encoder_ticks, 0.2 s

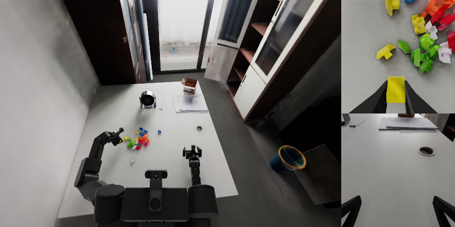R joints 5 5 -1 -106 -5 1 32, 437 -235 61, 93 0 -36, 1 -100 2, 99. L joints 33 -42 -20 68 50 -47 -69, 501 346 70, 31 -33 -89, -73 -69 0, 22. Camera -98 -53 1158, 63 -1 -77, -1 -100 1
2105,2110,2031,845,1996,2058,2410,99,2428,1568,1820,2827,2619,1517,1259,22

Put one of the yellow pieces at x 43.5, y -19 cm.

2105,2110,2031,845,1996,2058,2410,99,2426,1578,1817,2843,2614,1537,1257,17
